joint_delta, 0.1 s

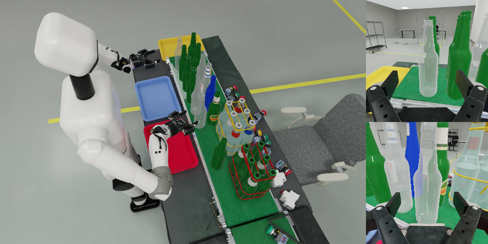R joints -44 -24 85 -112 43 59 9, 432 3 202, 88 44 -17, 45 -89 2, 88. L joints 52 68 7 -120 -16 32 35, 333 472 230, 98 20 0, 20 -98 0, 88. Camera 227 -661 1215, 13 53 -84, 97 -23 0

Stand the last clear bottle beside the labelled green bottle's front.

R579483443426660501639501 L500500500500500500500501
